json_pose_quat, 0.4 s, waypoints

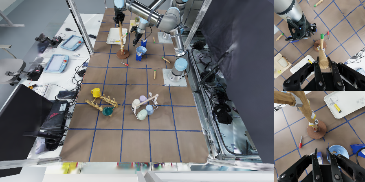R 464 35 178, 30 -3 -95, -45 -89 -11, 38. L 617 16 383, 0 1 -100, 64 77 1, 35. Camera 447 1137 1015, -2 -49 -87, -100 -1 3
{"right": {"position": [0.464, 0.035, 0.178], "rotation": [0.020, -0.959, 0.236, -0.153], "gripper": 0.038}, "left": {"position": [0.617, 0.016, 0.383], "rotation": [0.002, -0.342, -0.940, -0.007], "gripper": 0.035}}

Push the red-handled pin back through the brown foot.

{"right": {"position": [0.441, 0.085, 0.210], "rotation": [0.048, -0.949, 0.249, -0.189]}, "left": {"gripper": 0.000}}
